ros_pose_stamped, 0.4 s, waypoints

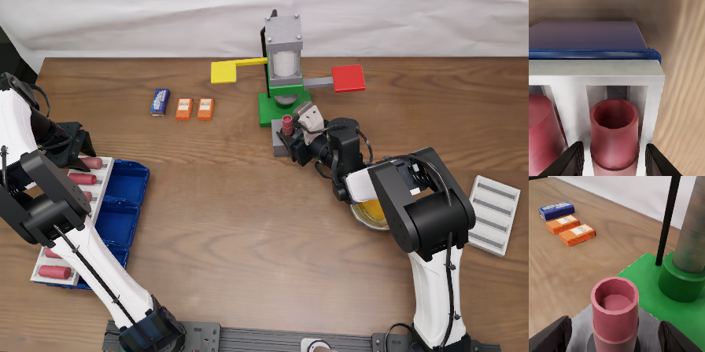R 477 25 81, 67 69 -28, 72 -69 0, 57. L 360 485 113, 0 -20 -98, 100 -4 0, 37. Camera -6 -4 856, 41 10 -90, 6 -100 -8
right_pose: {position: {x: 0.4766, y: 0.0254, z: 0.0814}, orientation: {x: -0.736, y: -0.314, z: -0.552, w: 0.233}}
right_gripper: {position: 0.0574}
left_pose: {position: {x: 0.3604, y: 0.4847, z: 0.1130}, orientation: {x: 0.719, y: 0.688, z: -0.070, w: 0.070}}
left_gripper: {position: 0.0366}

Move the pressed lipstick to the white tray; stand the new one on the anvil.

right_pose: {position: {x: 0.4561, y: 0.0033, z: 0.0868}, orientation: {x: -0.738, y: -0.314, z: -0.551, w: 0.230}}
right_gripper: {position: 0.0576}
left_pose: {position: {x: 0.3631, y: 0.4756, z: 0.1738}, orientation: {x: 0.737, y: 0.671, z: 0.007, w: 0.077}}
left_gripper: {position: 0.0354}
